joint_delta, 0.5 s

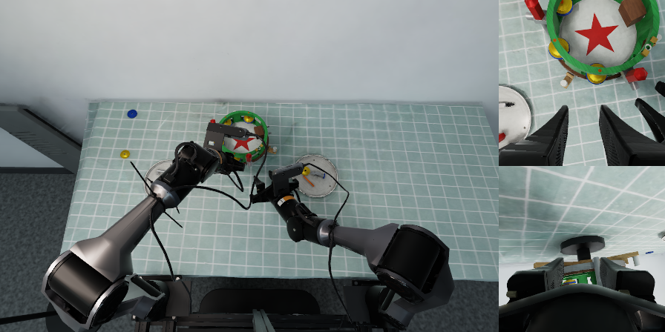R joints 53 108 -44 44 -34 -15, 326 13 76, 74 41 -54, -40 91 14, 43. L joints -32 88 -67 7 49 -23, 334 132 174, 41 -8 -91, -20 -98 0, 29. Camera 36 50 851, 39 1 -92, 2 -100 0

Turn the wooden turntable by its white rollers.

R288424452372876488501 L638528570277397979501
